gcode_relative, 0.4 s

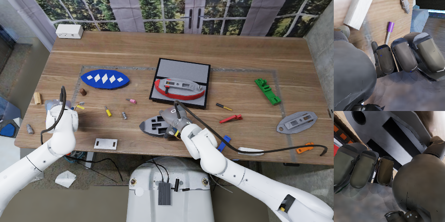R 427 1 39, 1 0 -100, -100 -8 -1, 88, tips -80 -115 227, -85 -223 225, -31 -144 132, -12 -150 120, 3 -158 114. L 442 444 69, -33 38 -86, 74 68 1, 48, tips -72 136 223, -72 197 224, -29 146 128, -12 151 121, 5 160 111. Camera 121 -9 855, 42 1 -91, 0 -100 -2

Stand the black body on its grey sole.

T1 G91 G1 X-0.3 Y-0.8 Z-12.0 A-0.1 B0.6 C0.0 S45.0
